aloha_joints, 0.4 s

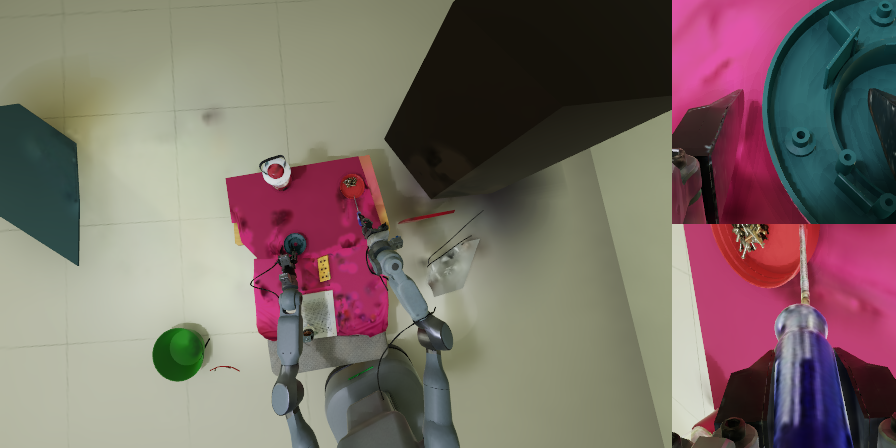R joints 6 59 -10 50 143 16 58, 830 -371 165, 69 -3 -72, -70 19 -68, 24. L joints -6 -88 46 -26 -75 22 -12, 876 24 17, 79 -17 -59, -21 -98 0, 49. Camera 799 -228 1154, 5 -3 -100, -46 -89 0
[-0.108, -1.536, 0.794, -0.455, -1.309, 0.376, -0.209, 0.48, 0.097, 1.031, -0.174, 0.869, 2.496, 0.278, 1.013, 0.23]

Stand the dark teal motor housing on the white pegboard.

[-0.111, -1.527, 0.792, -0.472, -1.311, 0.382, -0.215, 0.00, -0.038, 0.920, -0.125, 1.158, 2.517, 0.347, 1.088, 0.00]
